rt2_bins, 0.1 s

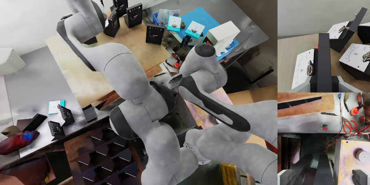R 327 -138 317, 0 -1 -100, 0 -100 1, 78. L 800 181 440, 44 -4 -90, -8 -100 0, 15. Camera 157 209 1014, 30 -15 -94, -45 -89 0

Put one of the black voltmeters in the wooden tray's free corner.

0 128 128 128 128 128 128 0 108 137 130 129 129 132 255
